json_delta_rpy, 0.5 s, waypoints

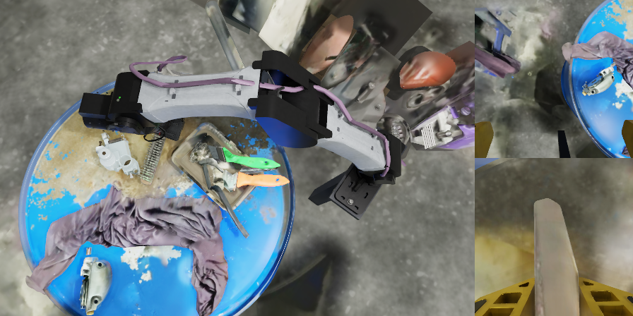R 429 -130 25, 15 -35 -92, -95 -31 -4, 25. L 278 354 308, 48 -2 -88, 1 -100 2, 94. Camera 164 10 742, 12 -22 -97, -79 -61 4

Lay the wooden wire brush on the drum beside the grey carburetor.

{"right": {"position": {"x": -7.3, "y": -4.5, "z": -9.1}, "rotation": {"roll": -1.1, "pitch": 2.4, "yaw": 0.0}, "grip": 0.40}}
